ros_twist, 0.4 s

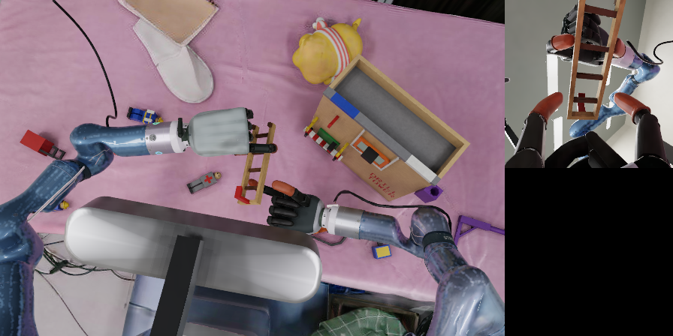R 362 -32 237, 10 74 67, 4 67 -75, 59, tips 29 92 127, 23 141 141, 4 69 73, -14 77 67, -32 79 67. L 423 -6 255, 13 -61 -79, 9 -78 62, 45, tips -17 90 124, -3 129 151, 7 71 81, 25 77 72, 45 80 77. Camera 228 -36 1111, 18 4 -98, 20 -98 0

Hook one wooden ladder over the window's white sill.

right_twist: {linear: {x: 0.004, y: 0.012, z: 0.012}, angular: {x: 0.00, y: 0.00, z: 0.00}}
right_gripper: {position: 0.057}
right_thumb: {thumb_x: 0.000, thumb_y: 0.000, thumb_z: 0.000}
right_index: {index_x: 0.000, index_y: 0.000, index_z: 0.000}
right_middle: {middle_x: 0.000, middle_y: 0.000, middle_z: 0.000}
right_ring: {ring_x: 0.000, ring_y: 0.000, ring_z: 0.000}
right_little: {little_x: 0.000, little_y: 0.000, little_z: 0.000}
left_twist: {linear: {x: 0.000, y: 0.000, z: -0.001}, angular: {x: 0.00, y: 0.00, z: 0.00}}
left_gripper: {position: 0.000}
left_thumb: {thumb_x: 0.000, thumb_y: 0.000, thumb_z: 0.000}
left_index: {index_x: 0.000, index_y: 0.000, index_z: 0.000}
left_middle: {middle_x: 0.000, middle_y: 0.000, middle_z: 0.000}
left_ring: {ring_x: 0.000, ring_y: 0.000, ring_z: 0.000}
left_little: {little_x: 0.000, little_y: 0.000, little_z: 0.000}
